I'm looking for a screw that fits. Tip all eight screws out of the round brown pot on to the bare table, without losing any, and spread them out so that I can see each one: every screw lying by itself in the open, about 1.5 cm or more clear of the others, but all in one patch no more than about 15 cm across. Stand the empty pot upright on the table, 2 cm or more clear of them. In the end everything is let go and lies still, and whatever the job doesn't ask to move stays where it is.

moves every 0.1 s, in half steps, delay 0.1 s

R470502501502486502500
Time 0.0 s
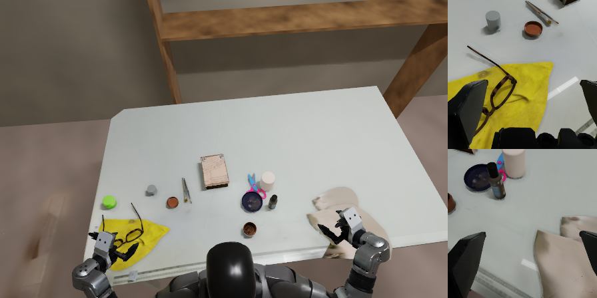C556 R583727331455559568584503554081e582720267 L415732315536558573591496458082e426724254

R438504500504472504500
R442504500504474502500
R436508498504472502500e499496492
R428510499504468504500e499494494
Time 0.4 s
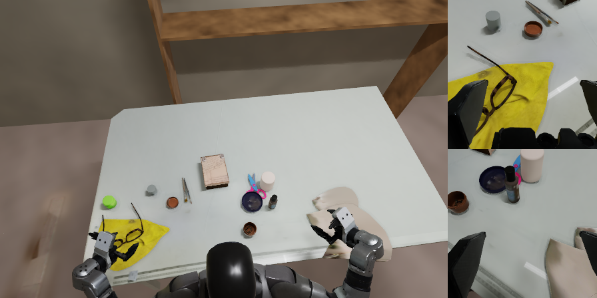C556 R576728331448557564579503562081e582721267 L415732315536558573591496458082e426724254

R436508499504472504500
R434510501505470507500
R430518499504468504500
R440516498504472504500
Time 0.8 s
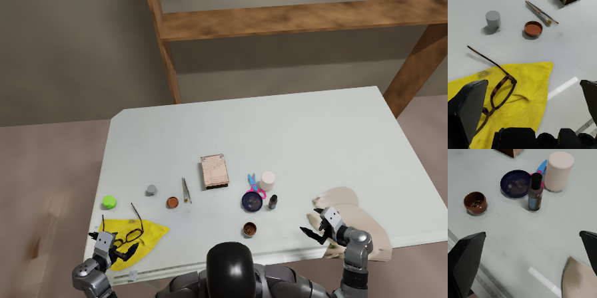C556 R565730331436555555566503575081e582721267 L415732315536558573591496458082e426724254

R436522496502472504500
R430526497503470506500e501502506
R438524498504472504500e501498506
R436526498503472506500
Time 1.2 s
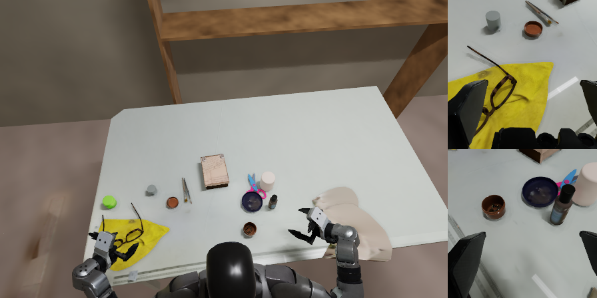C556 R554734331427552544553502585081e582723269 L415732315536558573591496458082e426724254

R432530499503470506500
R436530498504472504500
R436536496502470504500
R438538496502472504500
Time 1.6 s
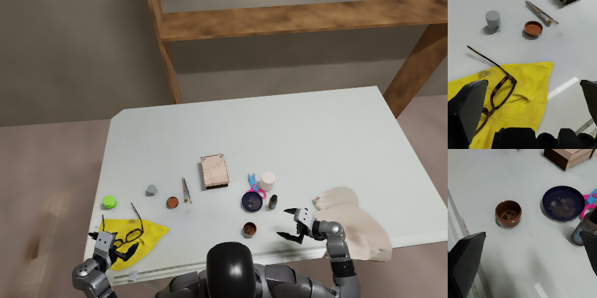C556 R544739331420550533539502592081e582724271 L415732315536558573591496458082e426724254

R440540496502472504500
R460528494502482502500
R468524495502486502500
R470522497502486500500
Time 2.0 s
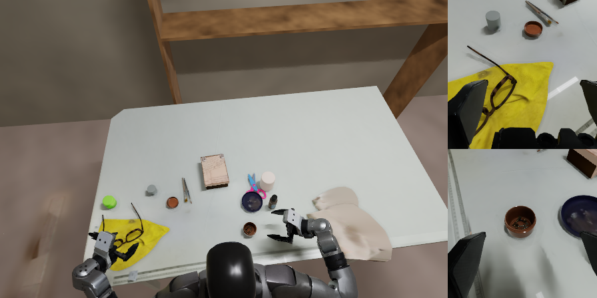C556 R535745331415548523526501596081e583726276 L415732315536558573591496458082e426724254

R468520497502486502500
R474518497500488502500
R478516498500490502500
R482512498502492502500
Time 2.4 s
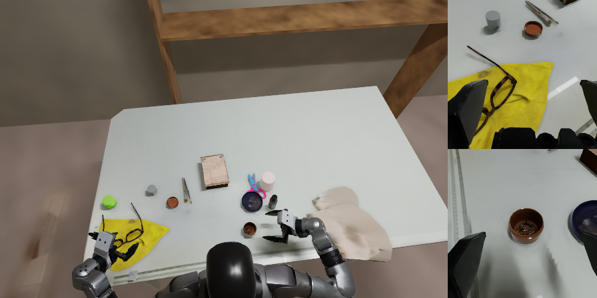C556 R531748331413547517519501598081e582728278 L415732315536558573591496458082e426724254

R486510499502494502500
R488508499502494502500
R486506501502494500500
R486506501502494500500
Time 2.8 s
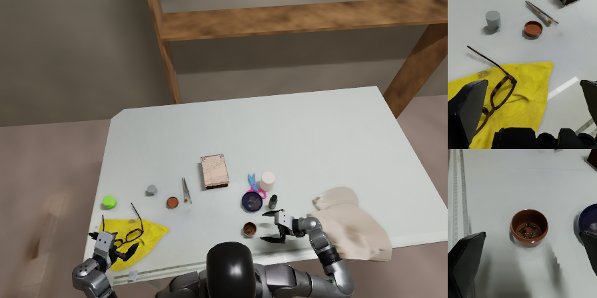C556 R529750331413547514516501599081e582729280 L415732315536558573591496458082e426724254

R488504499
R492502497
R494498499
R494496499
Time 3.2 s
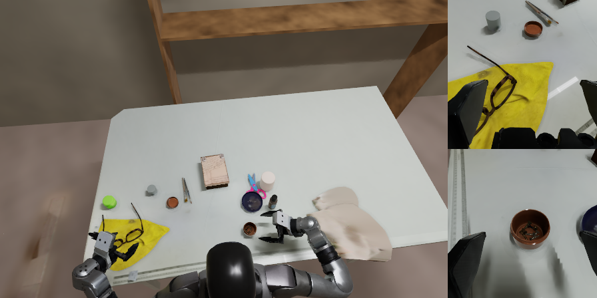C556 R527752331413547513515501599081e582730281 L415732315536558573591496458082e426724254

R496496500
R496496498
R496496500
R498496500
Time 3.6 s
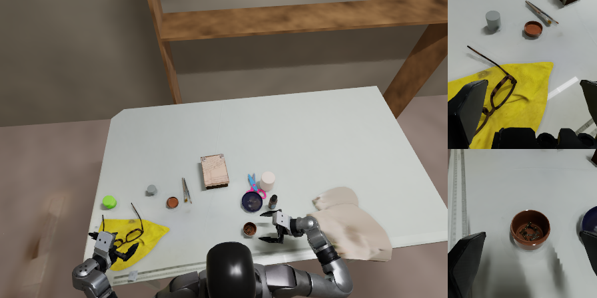C556 R527751331412547512514500599081e582730281 L415732315536558573591496458082e426724254

hold
hold
hold
R484520502
R469540505
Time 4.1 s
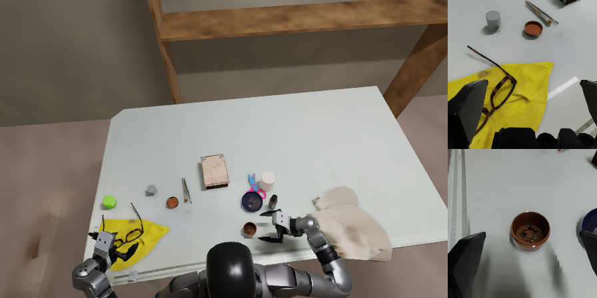C556 R527751331412546512514500599081e582731282 L415732315536558573591496458082e426724254

R457560504
R458564502
R470546499
R478540500498498498492
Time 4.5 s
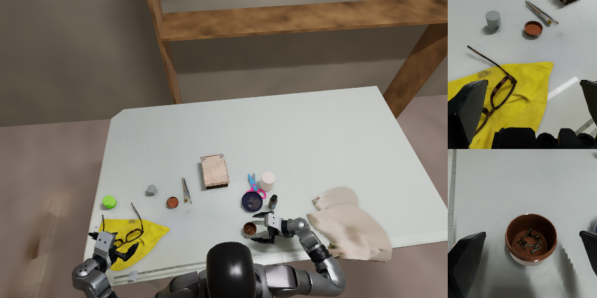C556 R521758332412545513514499599081e580736284 L415732315536558573591496458082e426724254

R480536500498498498492
R484528500500498500495
R490520499
R494514501
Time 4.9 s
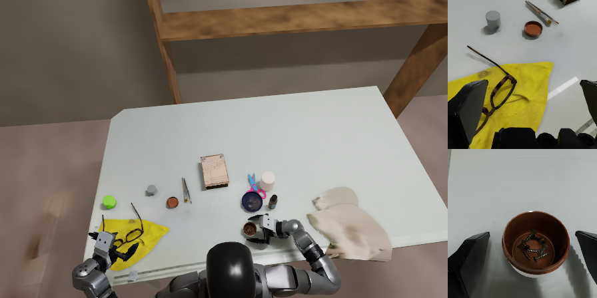C556 R517764332412545512513500599074e578740285 L415732315536558573591496458082e426724254

R494510501500500498466
R496506500500500498466
R498504498500500498479
R498502498500500498491
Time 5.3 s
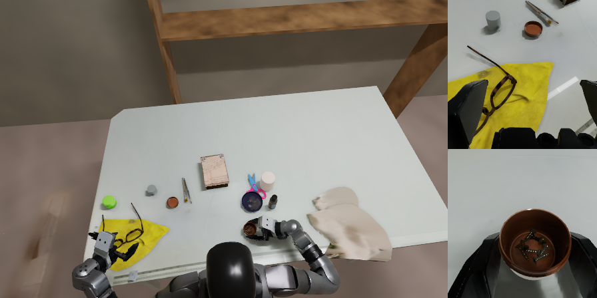C556 R516765332412545512513500599050e577740286 L415732315536558573591496458082e426724254

R498502498500500498491
R500502498500500498491
R500494498
R500486498
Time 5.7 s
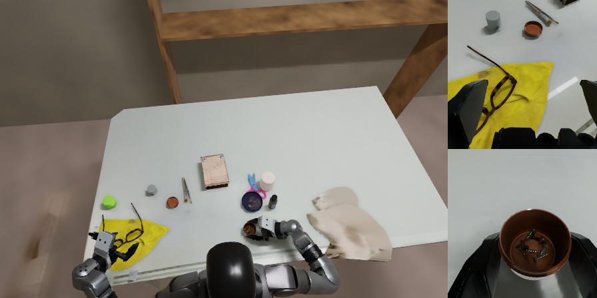C556 R516765332412546512513499599050e577740286 L415732315536558573591496458082e426724254

R500470500
R500458500
R500468502
R500480502
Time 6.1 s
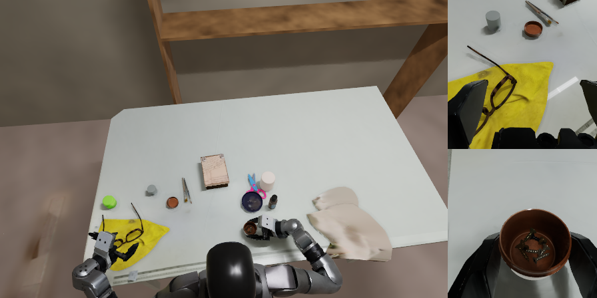C556 R516761332412547512513500599050e578738286 L415732315536558573591496458082e426724254

R500492504
R500494502
R500496502
R500496502
hold
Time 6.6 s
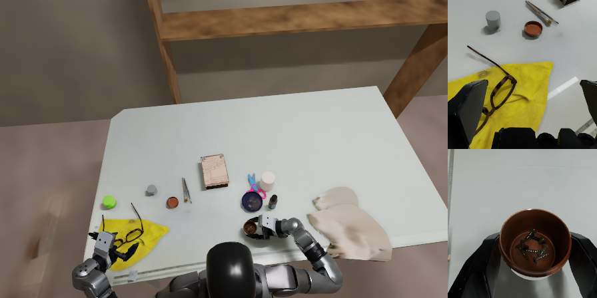C556 R516760332412546512513500599050e579738287 L415732315536558573591496458082e426724254

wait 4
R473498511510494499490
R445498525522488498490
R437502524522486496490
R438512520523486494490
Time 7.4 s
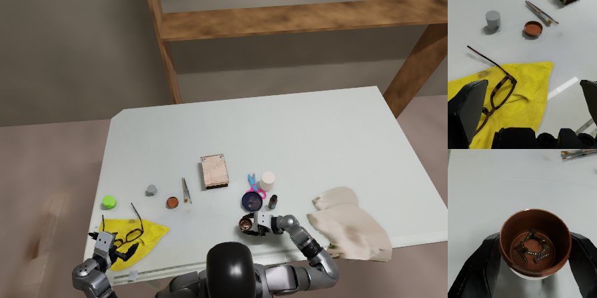C556 R510757335411544512509490599050e577740292 L415732315536558573591496458082e426724254

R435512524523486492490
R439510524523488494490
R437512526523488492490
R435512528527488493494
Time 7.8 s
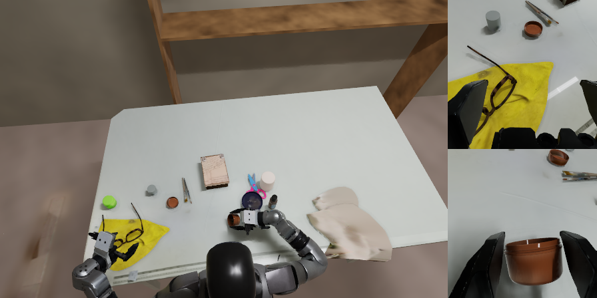C556 R499757340411544511500476597044e571743301 L415732315536558573591496458082e426724254

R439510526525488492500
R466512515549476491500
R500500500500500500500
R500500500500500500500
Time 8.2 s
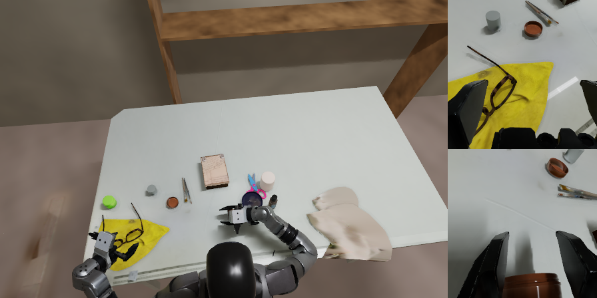C556 R490758344412545512492459591040e565745308 L415732315536558573591496458082e426724254

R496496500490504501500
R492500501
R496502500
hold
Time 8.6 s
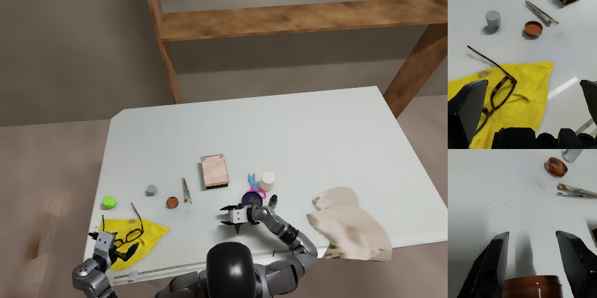C556 R491757343411545512493462592040e565745307 L415732315536558573591496458082e426724254

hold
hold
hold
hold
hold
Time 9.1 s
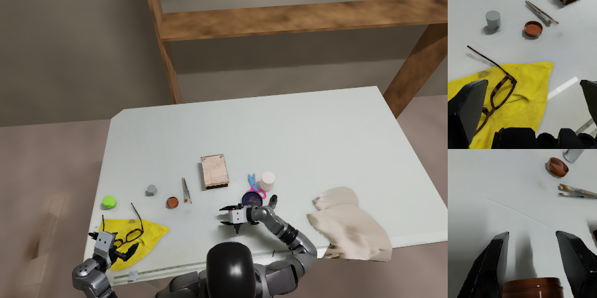C556 R490758343412545512493461592040e565745308 L415732315536558573591496458082e426724254

hold
R504494500499500486540
R508486501499502472540
R510484499496504461528
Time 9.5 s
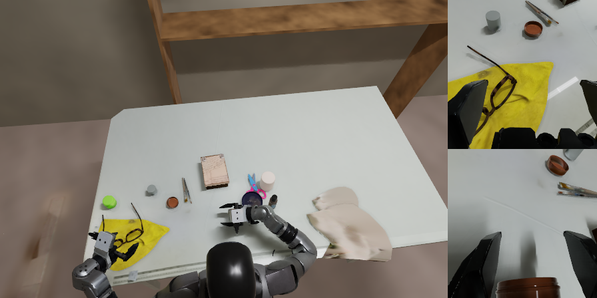C556 R490757344414549513491461592063e564744310 L415732315536558573591496458082e426724254

R513490495492504457508
R515496495490506457500
R518500498491506455500
R518502498491508455500
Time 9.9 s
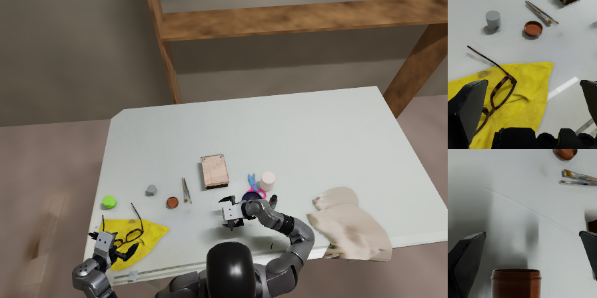C556 R491753344428568513483464592080e561734319 L415732315536558573591496458082e426724254

R518502500493508455500
R518504500492508457500
R520506502492508457500
R520506504492508457500
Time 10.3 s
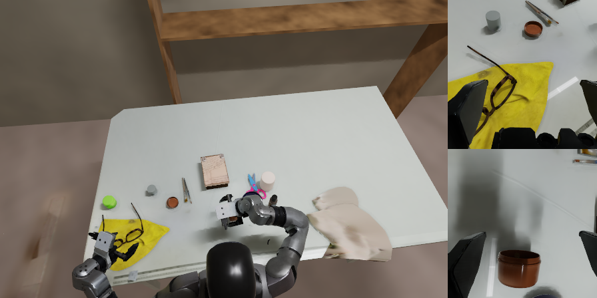C556 R493752344448585513476472593080e554723327 L415732315536558573591496458082e426724254

R518506504493508455500
R518506504493510455500
R520506504493510455500
R521506506492510457500
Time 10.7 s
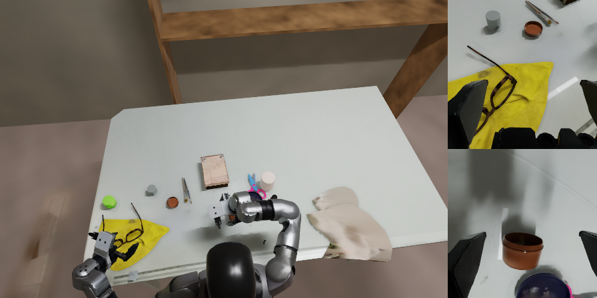C556 R495751343473596511471481594080e546712330 L415732315536558573591496458082e426724254

R519504506494510457500
R519504506494510457500
R519504508496510457500
R519504508496510457500
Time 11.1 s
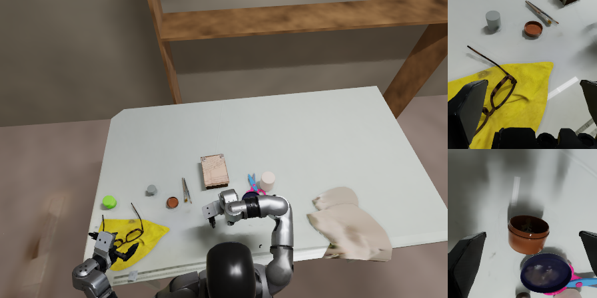C556 R497752343499600509470491595080e536704330 L415732315536558573591496458082e426724254

R517502508496510457500e438458482
R513500509497508474500e459470486
R511500507497508488500
R507502509
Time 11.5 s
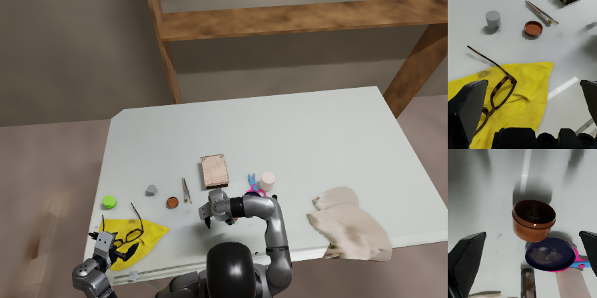C556 R499752343520598507471500596080e527698328 L415732315536558573591496458082e426724254

R503498508
R499496508
R499496506
R499496506
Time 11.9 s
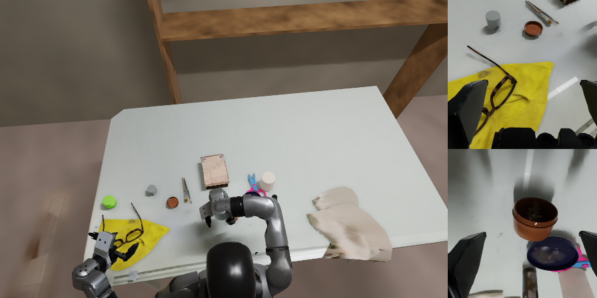C556 R500752344521598506472500596080e527698328 L415732315536558573591496458082e426724254

R500498504
hold
hold
hold
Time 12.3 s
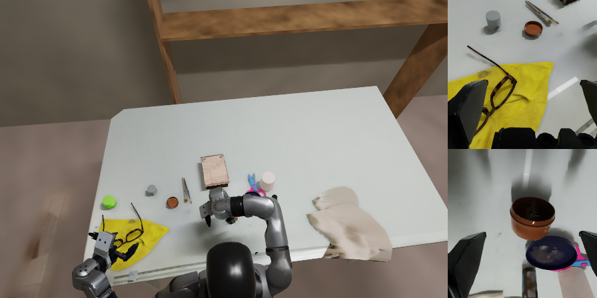C556 R500752344521598506473500596080e526698328 L415732315536558573591496458082e426724254

hold
R506518503503506486500
R512534505507512473500
R517548510510518463500
R521550512510520463500
R521544512507514475493
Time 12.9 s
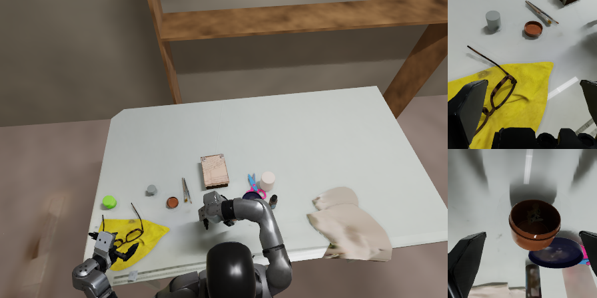C556 R500758345536593508478500597080e519701327 L415732315536558573591496458082e426724254

R519536510505510486492e477518494
R515524508503506494495e490506495
R508518497
R506510501500502498467
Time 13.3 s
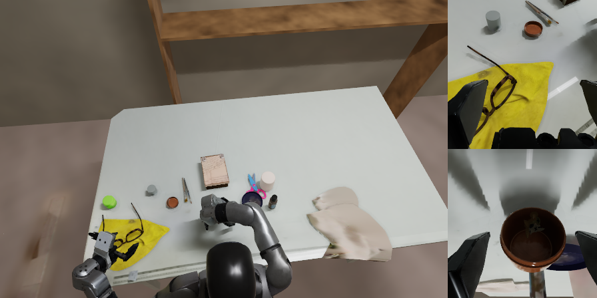C556 R503764346544590508483499599074e514704325 L415732315536558573591496458082e426724254

R504506498500500498467
R504504498498500498479
R504504496498500498493
R504504496498500498493
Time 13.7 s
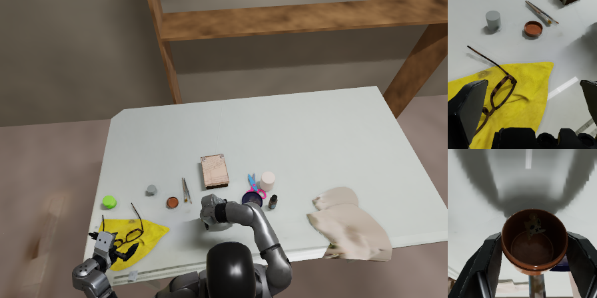C556 R503764346544590509483499599048e514705325 L415732315536558573591496458082e426724254

R502504496498500500493
R502496496
R502488496
R498474498503488508490
R492464503510474517490
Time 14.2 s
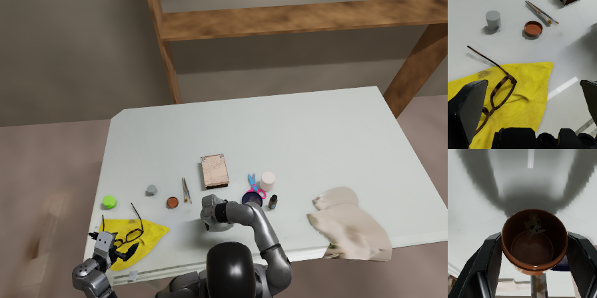C556 R504763346544590508482500598048e515704326 L415732315536558573591496458082e426724254

R488472501514464524490
R482486498513460525490
R480494498513460527490e547488511
R480496500515460528490e547492509
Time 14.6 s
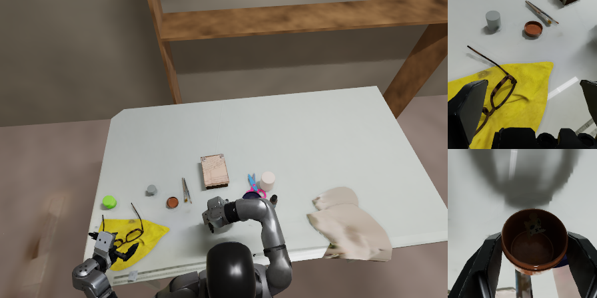C556 R503760346530593521466490593048e523700328 L415732315536558573591496458082e426724254

R480498496513460527490
R478498496513458527490
R476496496513458527490
R474492497515458530490
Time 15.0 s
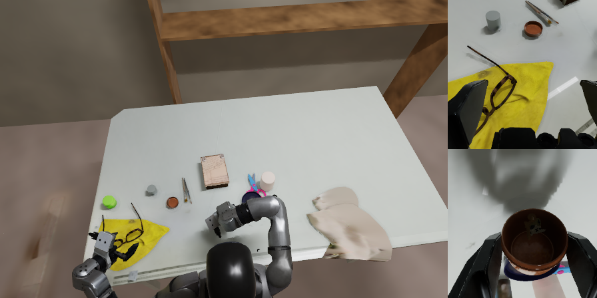C556 R502760346510594532449477583048e532700329 L415732315536558573591496458082e426724254

R474492499515458530490
R474492499515458530490
R472492497517456530490
R476494496517456528490
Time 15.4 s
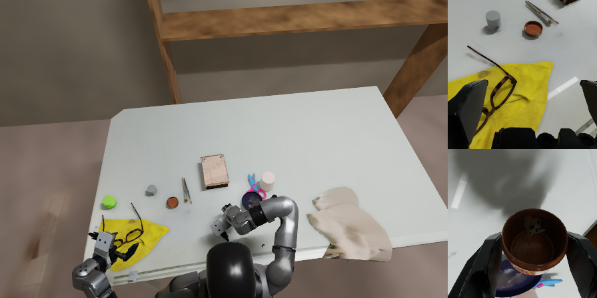C556 R500760346488591539437462568048e542701329 L415732315536558573591496458082e426724254

R476494496515456528490
R474494495515456528490
R478494496510470519490
R482494494507482511490
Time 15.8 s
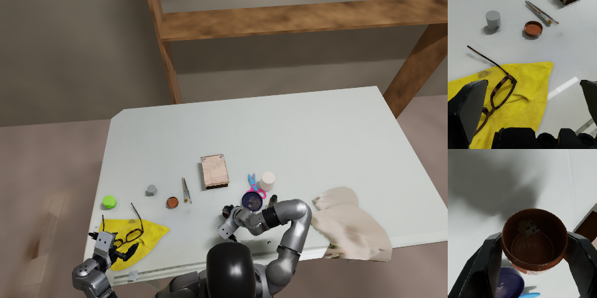C556 R498760346466585541431448551048e552702327 L415732315536558573591496458082e426724254

R486492495504492504490
R490492499504496504490
R492492499
R492492499
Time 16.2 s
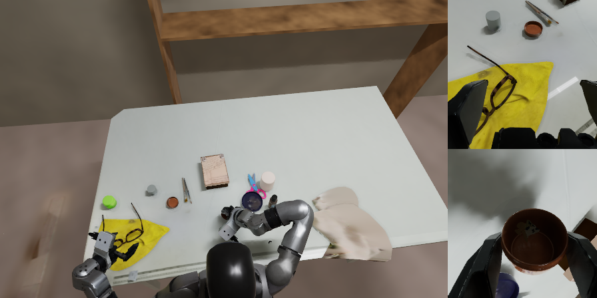C556 R497760346463583541430446547048e553702326 L415732315536558573591496458082e426724254

R494494499
R496496502
hold
hold
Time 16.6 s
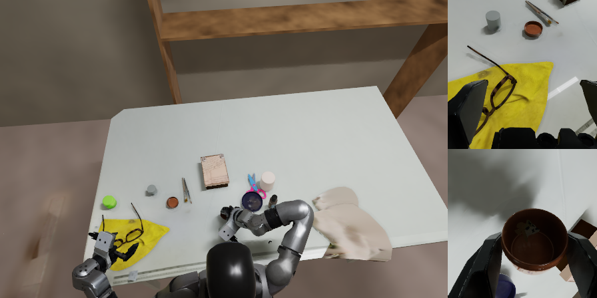C556 R496759346461583541430445545048e554702326 L415732315536558573591496458082e426724254

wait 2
R496498500503486508490
R494498499508474517490
R492500495512464521490
R489504491512460521490
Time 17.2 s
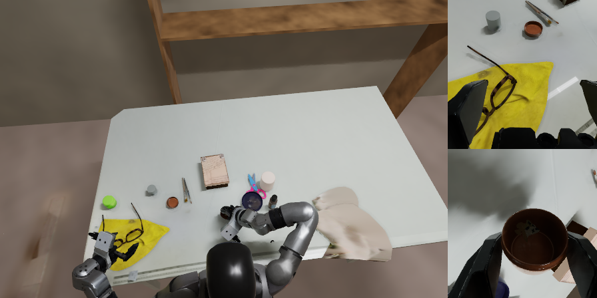C556 R496758346452578540431438538048e557703324 L415732315536558573591496458082e426724254

R489502491512460523490
R491502493512460523490
R491502493514460524490
R491502491512460523490
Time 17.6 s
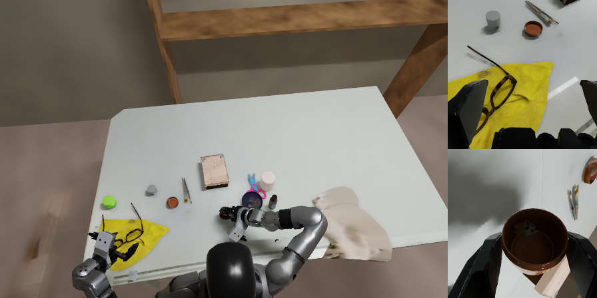C556 R494758345433566533435426517048e564705321 L415732315536558573591496458082e426724254

R493502491512460523490
R493500491512460523490
R495500493512462523490
R493500493512462523490e497528508
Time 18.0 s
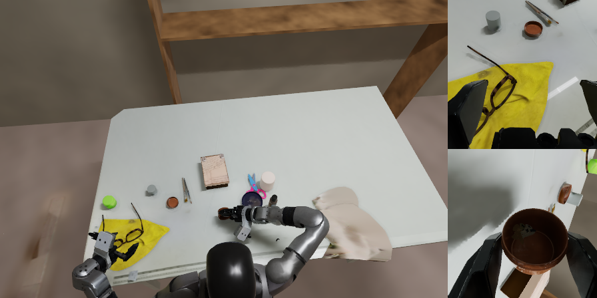C556 R493758344418553521445416496048e565708320 L415732315536558573591496458082e426724254

R496502500517470512490e497522506
R495496506524476502490
R494488516529482495490
R496488518529484493490
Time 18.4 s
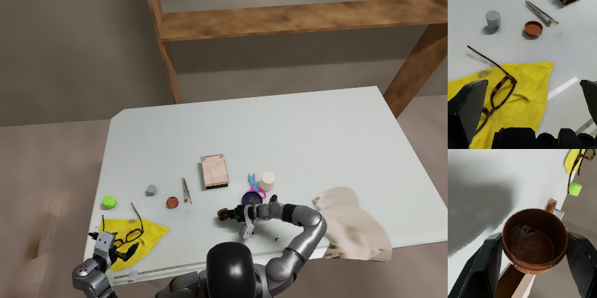C556 R492759344412547511452415477048e564711321 L415732315536558573591496458082e426724254

R478490540527484491490
R462492556525486490490
R460494560521490492490
R462494540517494492490
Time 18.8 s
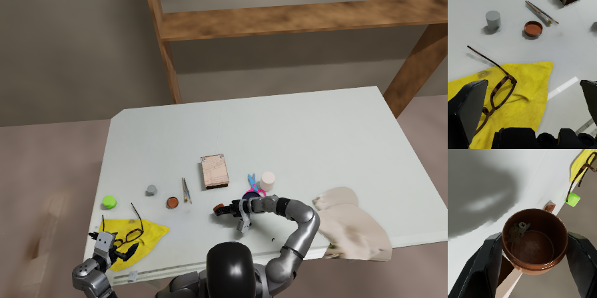C556 R488758349414550508451423459048e559710325 L415732315536558573591496458082e426724254

R458494516515494493490
R437494510513494493490
R426492519513498493490
R439490522508500497490e452512515
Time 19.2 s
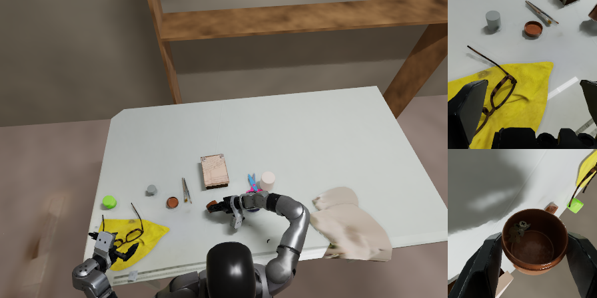C556 R482759352416554508450429451048e552710328 L415732315536558573591496458082e426724254

R458490494506502497490e483510506
R470490461506500497490
R474490455506498497490
R468492461504498498490
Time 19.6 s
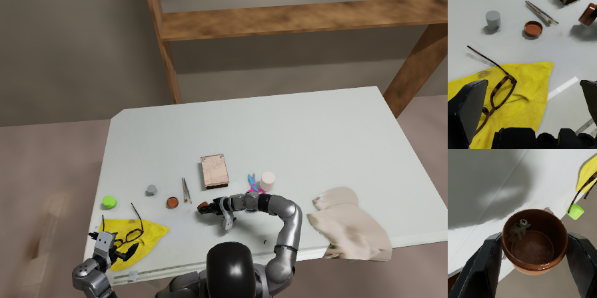C556 R472759349418557509448434447048e547712330 L415732315536558573591496458082e426724254

R461496468504500496490
R479496448502500496490
R505492434500500496490
R521490436
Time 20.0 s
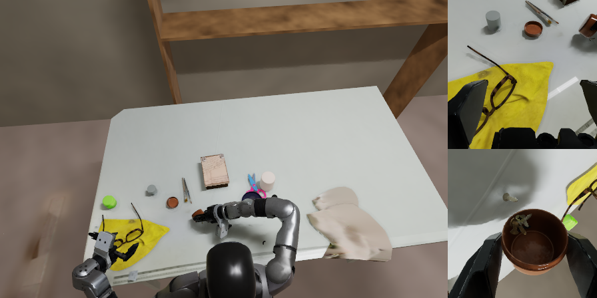C556 R469760342420560510446437444048e546712330 L415732315536558573591496458082e426724254

R519494448500498496490
R522496466500498496490
R541496470503498494490
R560498468503498494490
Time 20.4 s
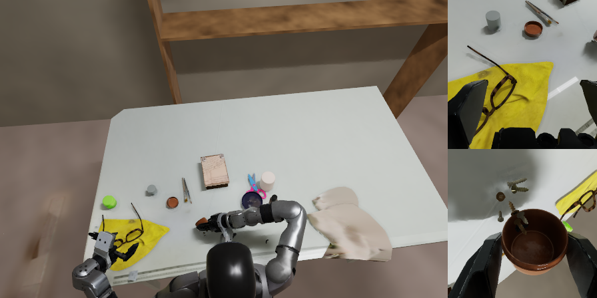C556 R473759334422561510445438444048e551712329 L415732315536558573591496458082e426724254

R560500466501498494490e557500472
R547502491501494494490e540496478
R538500520503492492490
R549498533507490491490
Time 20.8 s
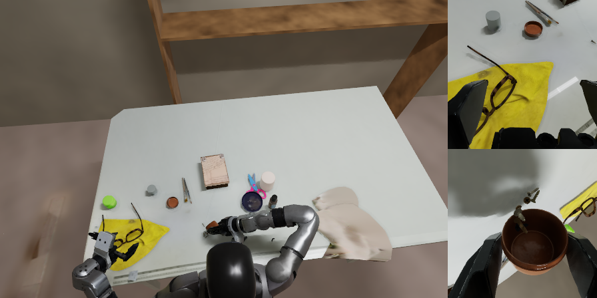C556 R483759331424564510443441443048e560710324 L415732315536558573591496458082e426724254

R563502533507490491490
R540504544509488491490
R508504561509486491490
R492502561509490493490
